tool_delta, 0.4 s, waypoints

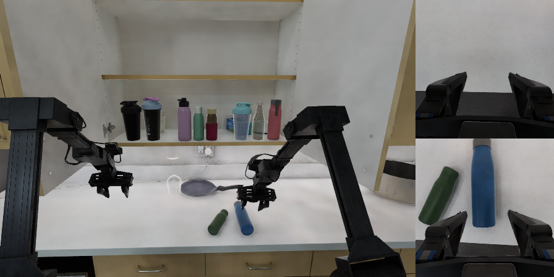R 180 518 821, -11 86 49, 99 9 7, 67. L -356 436 784, -1 87 49, 100 0 3, 68. Camera 627, 0 25 97, 100 0 0

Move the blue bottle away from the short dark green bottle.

R492496508500498500501 L489499505499497499501
